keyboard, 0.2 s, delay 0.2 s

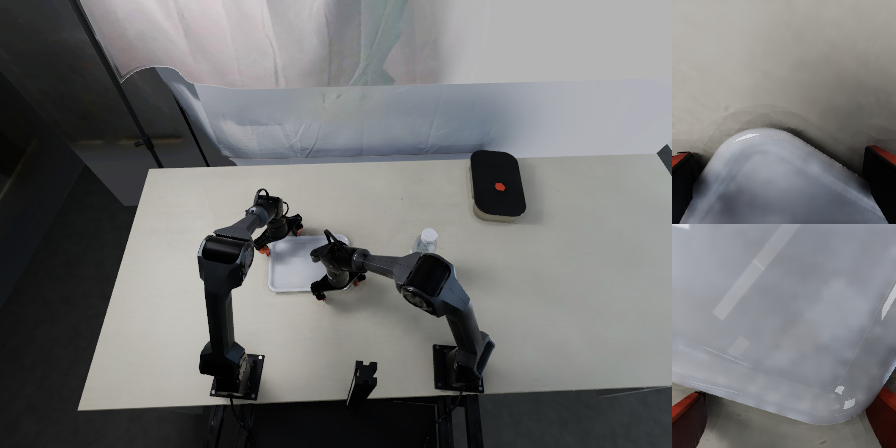R 6 1005 379, 2 100 -2, 90 -1 43, 100. L -177 1005 534, -1 100 -2, 78 2 63, 100. Camera 1020, 0 86 51, 100 0 0

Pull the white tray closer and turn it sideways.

R> a1 s9 e3 L> d6 f1 s1 e3
